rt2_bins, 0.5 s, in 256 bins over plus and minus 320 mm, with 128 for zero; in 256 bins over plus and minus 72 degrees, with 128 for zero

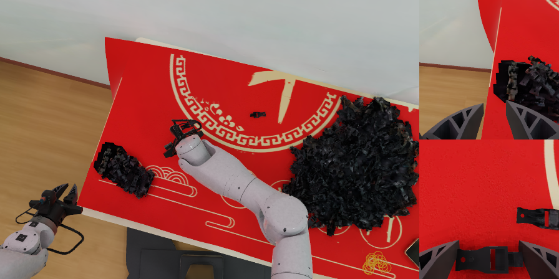R 530 78 28, 38 27 -88, 57 -82 0, 57. L 342 395 171, 71 -7 -71, -9 -100 0, 31. Camera 251 -34 1255, 23 1 -97, 3 -100 0

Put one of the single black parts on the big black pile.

0 128 127 132 128 128 128 87 128 128 128 128 128 128 158
